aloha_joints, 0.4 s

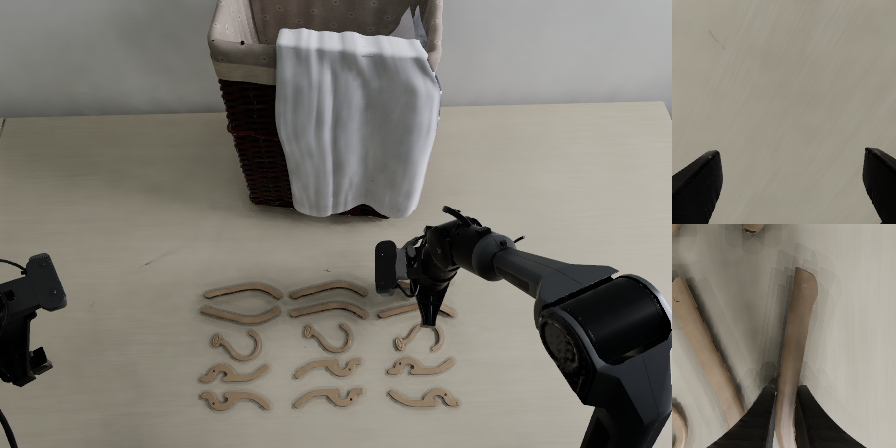R joints 24 114 -62 3 34 -64, 330 -147 21, 11 8 -99, 99 -10 11, 11. L joints 30 84 -48 1 58 88, 205 427 124, 2 2 -100, -84 -54 -2, 80. Camera -2 3 855, 48 -1 -88, 0 -100 1
[0.516, 1.463, -0.844, 0.015, 1.007, 1.537, 0.80, 0.420, 1.996, -1.084, 0.048, 0.598, -1.110, 0.11]

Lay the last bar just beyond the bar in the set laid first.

[0.516, 1.463, -0.844, 0.015, 1.007, 1.537, 0.80, 0.416, 2.007, -1.080, 0.059, 0.595, -1.123, 0.26]
